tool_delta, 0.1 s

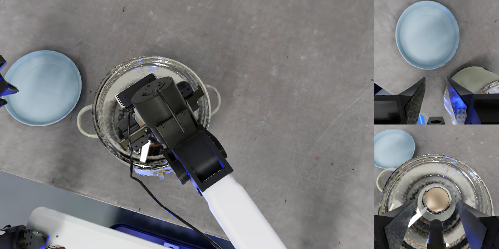R -66 602 163, -33 81 49, 83 0 56, 65. L -353 622 191, 24 94 22, 74 -33 59, 33. Camera 799, 0 98 21, 100 0 0

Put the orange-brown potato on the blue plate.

R503500515500501500493 L500500500500500500501
